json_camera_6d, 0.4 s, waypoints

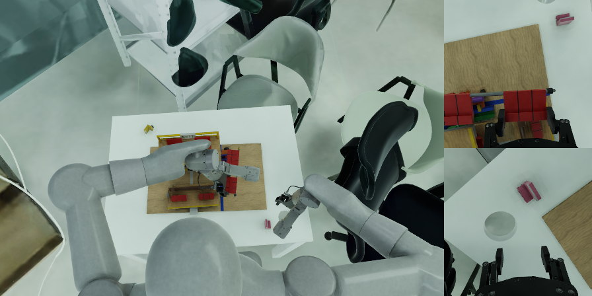R 235 216 1205, -15 35 92, -85 -53 7, 54. L 15 127 1164, 29 37 89, -10 93 -35, 58. Camera 1278, -1 -40 -92
{"right": {"position": [0.235, 0.216, 1.205], "rotation": [-0.511, 0.773, -0.377, -0.847, -0.527, 0.066], "gripper": 0.054}, "left": {"position": [0.015, 0.127, 1.164], "rotation": [0.953, -0.016, -0.302, -0.096, 0.930, -0.354], "gripper": 0.058}}

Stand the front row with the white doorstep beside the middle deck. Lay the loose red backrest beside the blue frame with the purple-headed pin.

{"right": {"position": [0.242, 0.220, 1.204], "rotation": [-0.510, 0.775, -0.374, -0.849, -0.523, 0.073], "gripper": 0.055}, "left": {"position": [0.045, 0.147, 1.201], "rotation": [0.954, -0.038, -0.296, -0.077, 0.926, -0.369], "gripper": 0.017}}
